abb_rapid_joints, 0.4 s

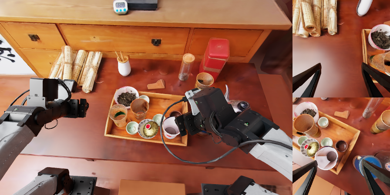R joints 40 65 54 -44 7 11, 241 -137 174, 51 26 -82, 45 -89 -1, 96. L joints -2 58 45 -40 0 0, 279 302 156, 60 -2 -80, -3 -100 0, 88. Camera -17 -1 709, 53 4 -85, 5 -100 -1
T_ROB_R: MoveAbsJ [39.6,64.9,53.6,-44.2,7.0,11.0], vmax, fine, tool0;
T_ROB_R: g_MoveTo 96.3;
T_ROB_L: MoveAbsJ [-1.8,58.4,45.3,-40.1,0.1,-0.1], vmax, fine, tool0;
T_ROB_L: g_MoveTo 87.9;

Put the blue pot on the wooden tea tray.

T_ROB_R: MoveAbsJ [35.2,61.8,54.8,-48.6,14.2,20.8], vmax, fine, tool0;
T_ROB_R: g_MoveTo 96.8;
T_ROB_L: g_MoveTo 88.5;
